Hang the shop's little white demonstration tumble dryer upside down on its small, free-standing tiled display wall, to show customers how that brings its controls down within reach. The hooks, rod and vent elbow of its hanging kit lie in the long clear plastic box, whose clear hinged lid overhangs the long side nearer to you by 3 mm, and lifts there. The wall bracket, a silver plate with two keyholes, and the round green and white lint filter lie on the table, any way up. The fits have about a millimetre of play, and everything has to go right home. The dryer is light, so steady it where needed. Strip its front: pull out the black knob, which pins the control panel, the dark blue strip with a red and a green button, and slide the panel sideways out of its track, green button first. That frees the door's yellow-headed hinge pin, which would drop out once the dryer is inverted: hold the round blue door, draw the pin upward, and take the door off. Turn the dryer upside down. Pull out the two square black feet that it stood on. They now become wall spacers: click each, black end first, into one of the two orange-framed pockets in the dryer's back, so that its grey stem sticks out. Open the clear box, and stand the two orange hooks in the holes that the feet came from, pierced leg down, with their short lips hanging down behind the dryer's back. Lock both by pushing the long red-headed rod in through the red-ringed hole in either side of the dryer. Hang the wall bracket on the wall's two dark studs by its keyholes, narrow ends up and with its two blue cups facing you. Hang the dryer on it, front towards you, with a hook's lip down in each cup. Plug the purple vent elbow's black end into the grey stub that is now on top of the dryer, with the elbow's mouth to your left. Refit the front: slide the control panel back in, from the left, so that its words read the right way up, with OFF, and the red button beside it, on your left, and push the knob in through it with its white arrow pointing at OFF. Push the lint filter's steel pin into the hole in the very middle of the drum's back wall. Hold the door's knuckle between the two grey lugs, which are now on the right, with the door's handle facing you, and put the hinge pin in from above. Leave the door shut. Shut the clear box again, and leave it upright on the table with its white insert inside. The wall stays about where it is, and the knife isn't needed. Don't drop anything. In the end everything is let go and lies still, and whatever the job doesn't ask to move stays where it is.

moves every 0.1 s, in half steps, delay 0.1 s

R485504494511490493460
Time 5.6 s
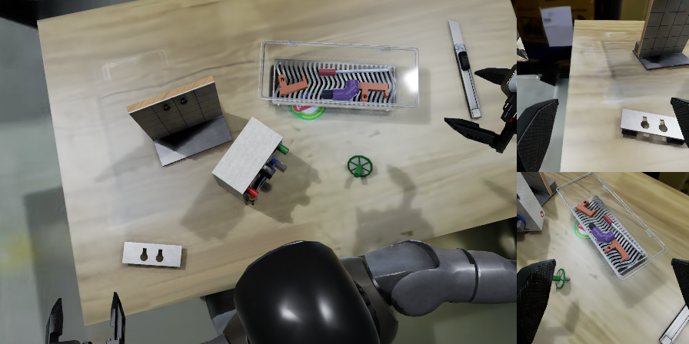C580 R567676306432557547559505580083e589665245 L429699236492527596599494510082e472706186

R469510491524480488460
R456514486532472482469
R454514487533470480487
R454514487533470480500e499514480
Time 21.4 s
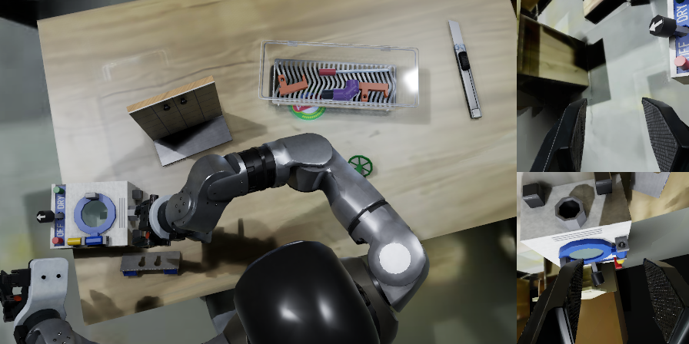C580 R444708263435576491495484401042e512677283 L403696247441555558571571505039e446683183

R494492511504500500500 L476488512492508555500
R494492511506498500500 L478488513493508553500
R494492511 L479490509495510554500
R495492509504498501500 L479490509495510554500
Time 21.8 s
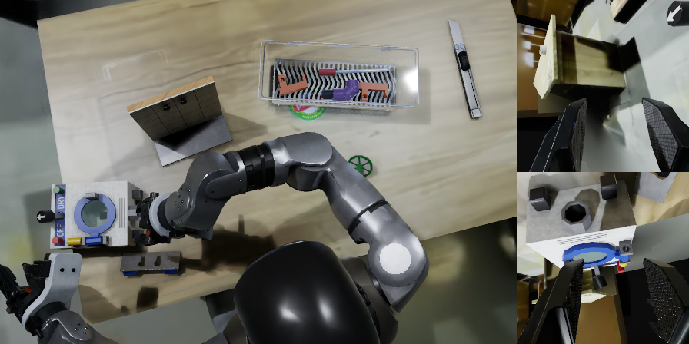C580 R444709264437577491496485401042e512676283 L400697249430540559548588497039e448683181

R493492512504500500500 L484492509495512554500
R493492512504498500500 L485490511495514554500
R494494511504498500500 L489492511496516552500
R495494509 L489494511496516552500
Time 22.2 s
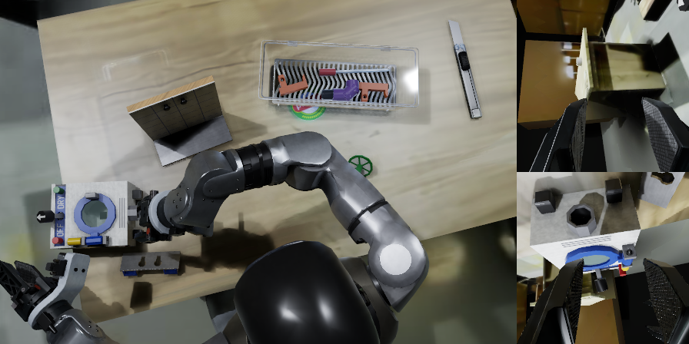C580 R444710265439579491497487401042e511675283 L398698250426522564522597491039e449683180

R494494511506498500500 L491496512494518551500
R492492510506498500500 L494496511492520550500
R494492511506498500500 L496494511493522548500
R493492508 L498496512493524548500
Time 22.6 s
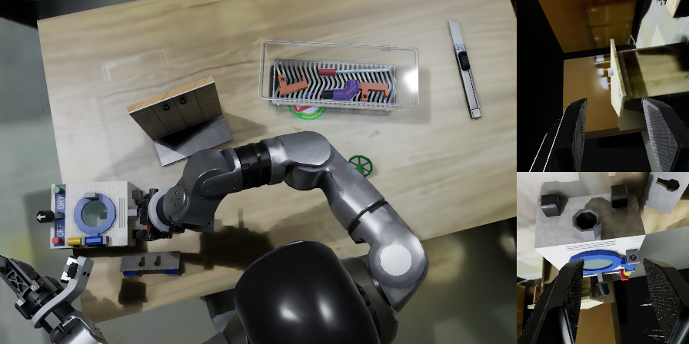C580 R445711266441580492498489401042e511674283 L397699252430506571495599487039e449683180

R495494509504498501500 L498498512491524548500
R493492512506500500500 L500498513491526548500
R494492511 L500502511489526545500
R492492510506498500500 L500502511488528543500
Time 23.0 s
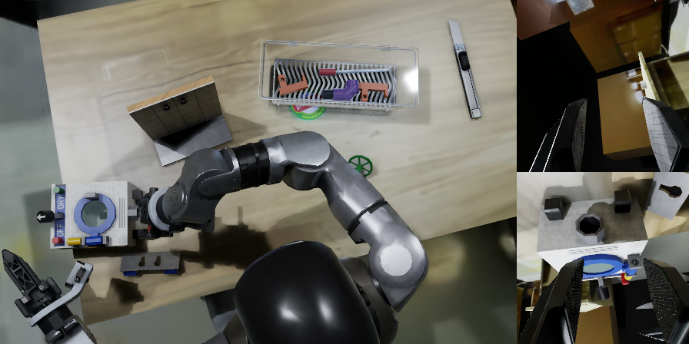C580 R445712266442581492499490400042e511674283 L397701254441493581468594485039e447683182

R493494508 L503504510486528542500
R492496510504498500500 L503506510485530541500
R493496508504500500500 L503506510483530539500
R493494508506500500500 L503504510483530539500
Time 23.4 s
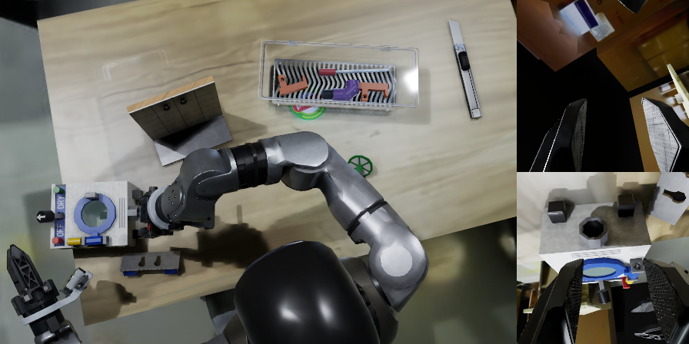C580 R445713267444583493501492400042e510673283 L397702255458487590445583486039e444683185

R492494505506498500500 L504508506480530535500
R491494507506498500500 L506508507478530535500
R493494508 L506510507477530534500
R493496508504500500500 L504510506477530532500
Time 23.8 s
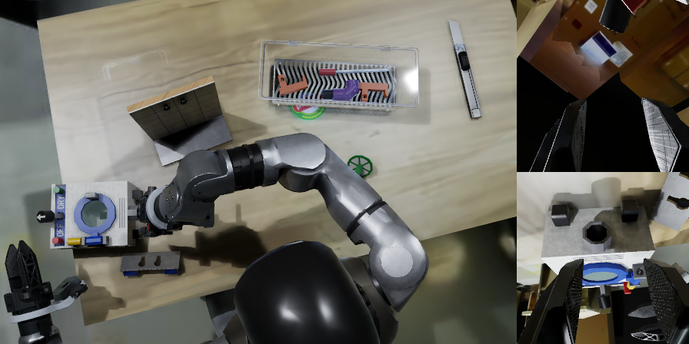C580 R445714267446584494501494400042e509672282 L399704257478491597428569490039e441682189

R493492506 L501504503483520522500
R493492508 L500506500482518519500
R491492507504500501500 L501502503482520519500
R491492507 L499502502484518520500
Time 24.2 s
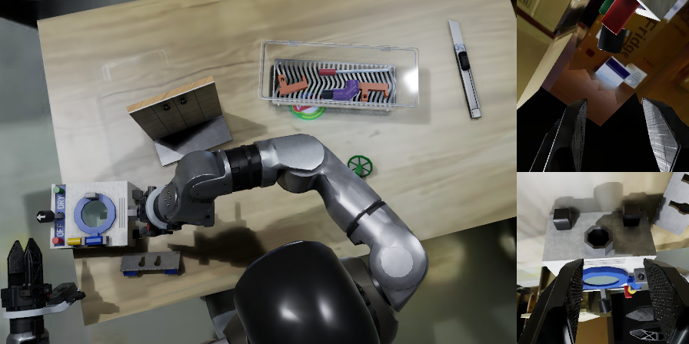C580 R445715268447585494502494400042e509672282 L401706258493500600420559495039e439681192

R491492507506500502500 L499502502482518519500
R493492506506498502500 L501502503480518518500
R493492506 L501500503480520518500
R493492506504500500500 L502502501478518518500
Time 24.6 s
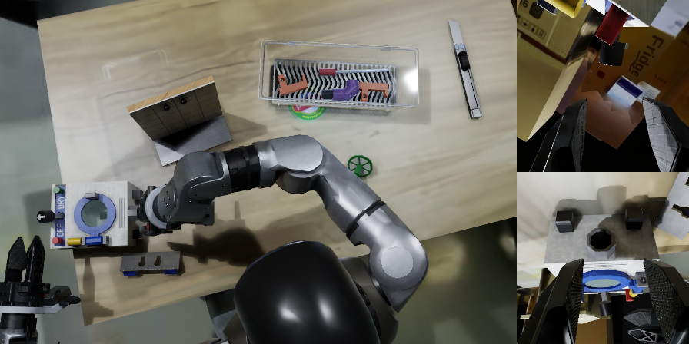C580 R445715268448586495502496400042e508672281 L402707259505510599414551499039e437679196

R492492505 L500502500478518518500
R491494507504500500500 L500504500477518517500
R492494505 L499502502477516517500
R493494508 L500504500475516516500
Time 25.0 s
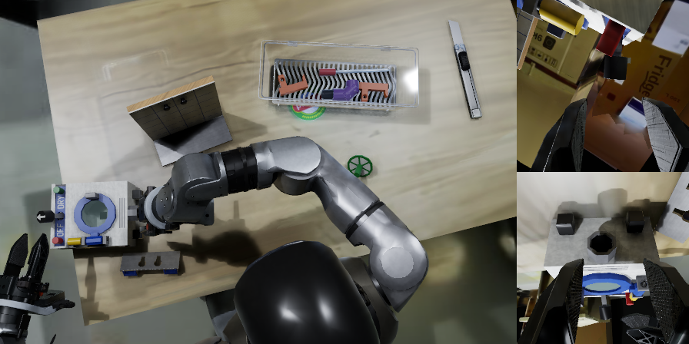C580 R445716268450587496503497400042e507671281 L404709260515523596410544504039e435677198

R493492508506500502500 L500502500477516517500
R493492506 L497498501485510511500
R492492505 L493498497491504507500
R492488505 L490492498
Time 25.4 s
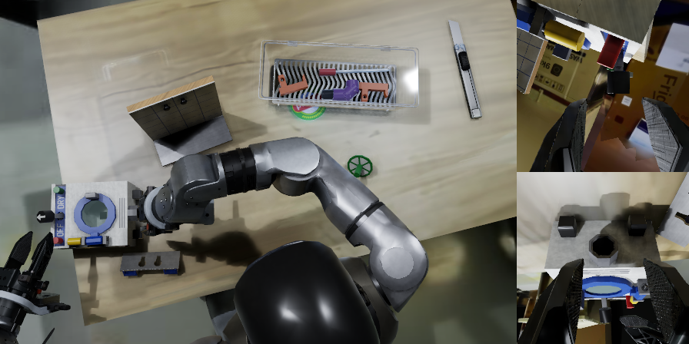C580 R445717268451587497503498400042e507671280 L405711260522535591408539507039e434675201

R492488505 L490488498
R492488505 L490488498
R492488505 L489488500
R492488505 L489486500
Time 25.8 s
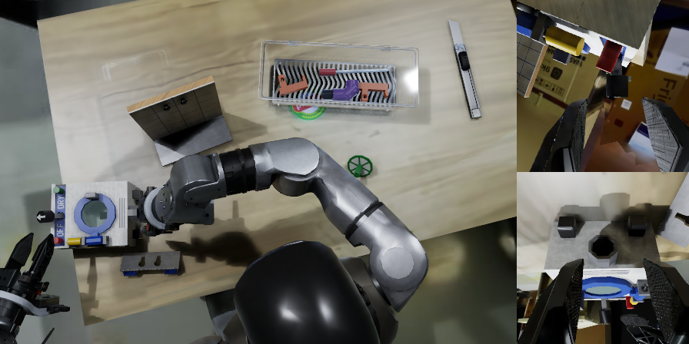C580 R445717268451587497503498400042e507671280 L405711260523536590408540507039e434675201

R492488505 L489486500
R492488505 L491488501
R492490504 L491488501
R495492502 L491488501
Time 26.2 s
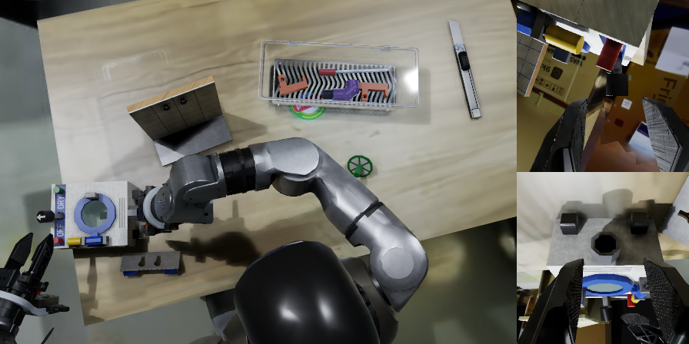C580 R445716269450587498503499400042e507671280 L405711260523536590408539507039e434675201

R497496501 L491488501
R497496501 L489488500
R497496501 L491488501
L491488501
L493488502
L493488502
L492488504
L490488503
L490490503
L493490502
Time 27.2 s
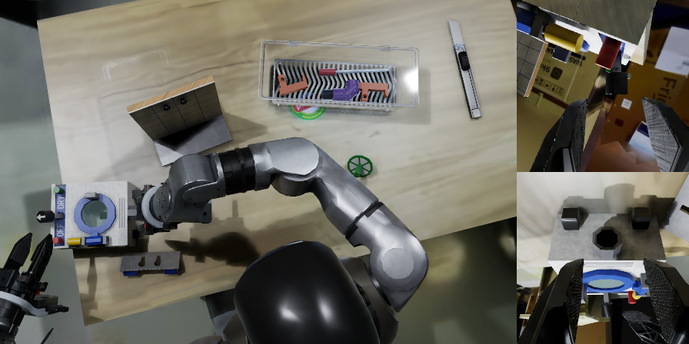C580 R444715269450586498503500400042e507670280 L405711260523536590408539507039e434675201

L493490502
L493490502
L493490502
L493490502
L493490502
L493490502
L495490502
L496492500
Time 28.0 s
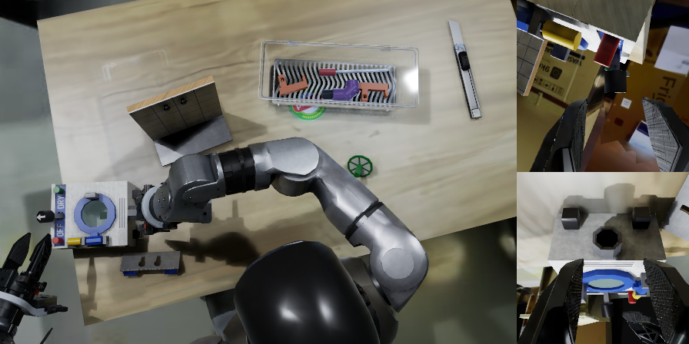C580 R444715269450586498503500400042e507670280 L404710260522536591408538507039e434675201

L497494501
hold
L497496501
hold
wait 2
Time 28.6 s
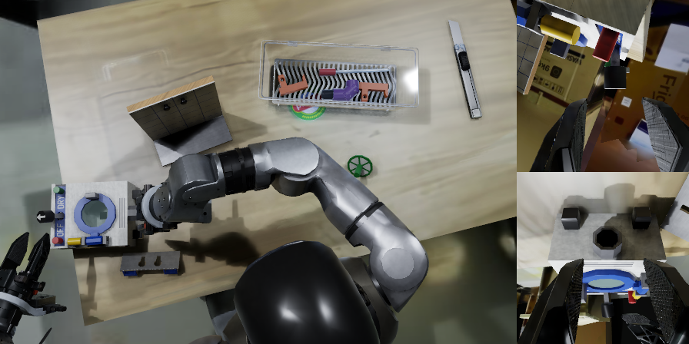C580 R444715269450586498503500400042e507670280 L404710260522536591408538507039e434675201

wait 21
R496508500 L502504507502500501500
R491514501 L501506513504500501500
R488518504501498498500 L502510518
R489518502 L503512516504500501500
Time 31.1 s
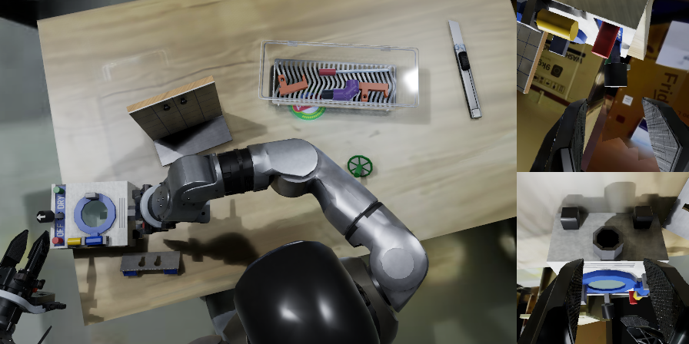C580 R443716269449586498503499400042e506670280 L404709262522534591407537508039e434675202

R490516505 L503514514
R492516504 L504514512502500501500
R492514504 L504514512
R494514504 L503512510502500501500
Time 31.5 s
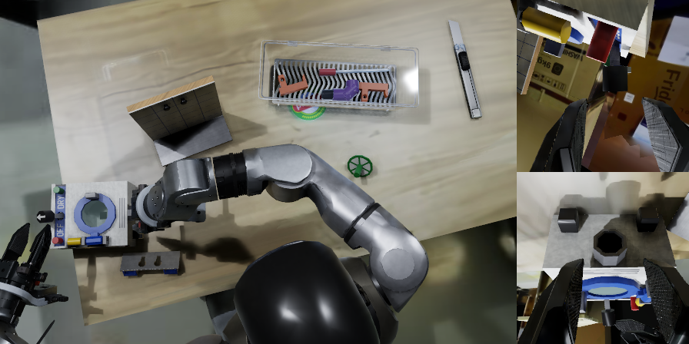C580 R441719270450587497504499400042e504670278 L404710264521533592407536509039e434677203

R495510502 L504512508
R497510503 L504510508
R496512500 L505510510e496496509
R496512500 L506510513e496496511
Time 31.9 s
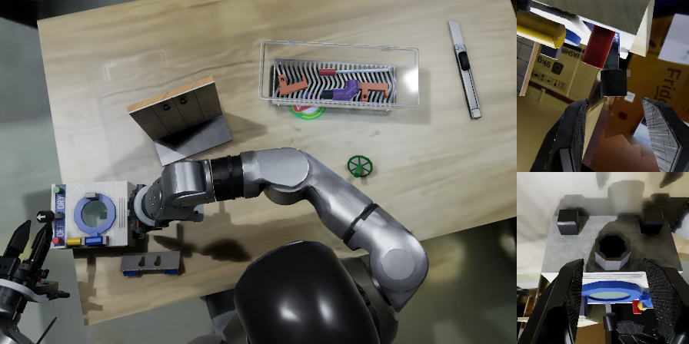C580 R440720270450586497503499400042e504670277 L404711266521532592407535509039e434678204

R496514500 L505510510
R495514502 L504510508
R496514500 L503506510
R497514501 L504506512
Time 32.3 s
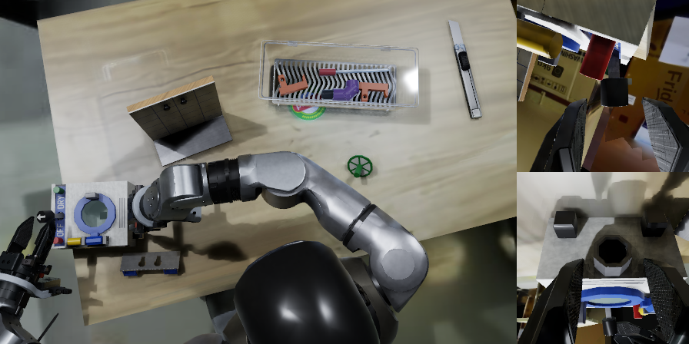C580 R439722270450586497504498400042e503671276 L405712267521533592407535509039e433677205

R497512501 L506508513
R496514500 L506510513
R497510501 L504510508
R499506502 L505510504
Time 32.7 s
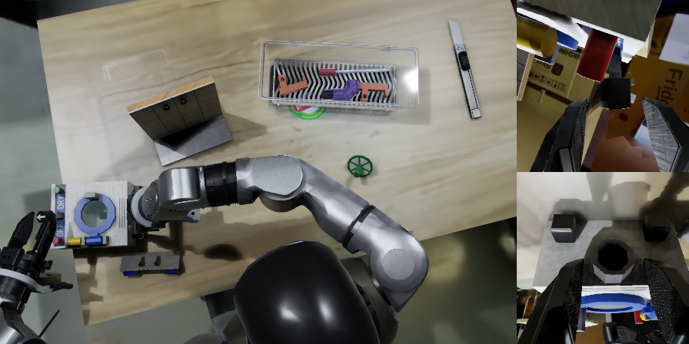C580 R439723270450587497503499400042e502671275 L405712269521532592407535509039e433678206

L504508501
L506508502
L504508501
L506508502
L506508502
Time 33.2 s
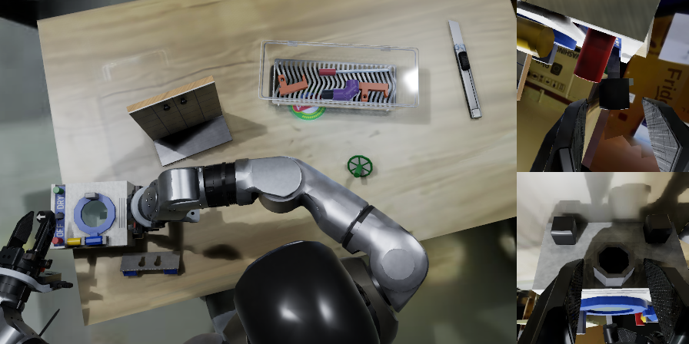C580 R439724270450587497503499400042e502671274 L405712269521532592407535509039e433678206

L506508502
L504508500
L504508500
L506508502
L506508502
L506508500
R501500498500500500460 L506508502499502497462
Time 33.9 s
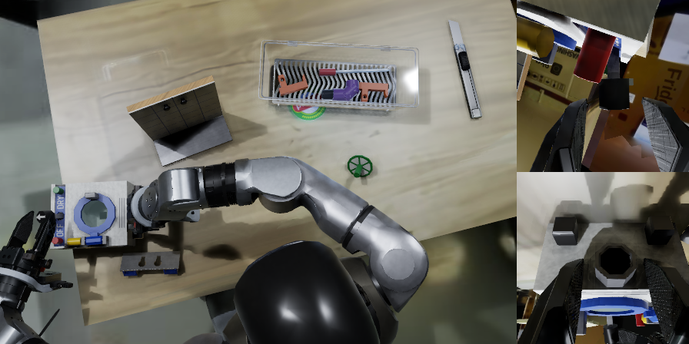C580 R439724270450587498504499400042e502671274 L405712269521532592407535509039e433678206

R501500498500500500460 L506508502499502497462
R501500498498500499472 L506508500499500497476
R500502500498500499475 L504508501499498497482
R500502500498500499475 L504508500499500497482
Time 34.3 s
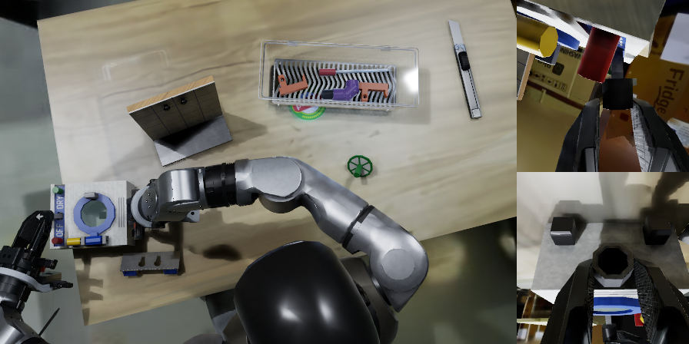C580 R438724270450587498504499400026e502671274 L405712269522532592407535510020e433678206

R500502500500500500475 L503510499499500497482
R502502501 L503510499
L504510500
L504510500
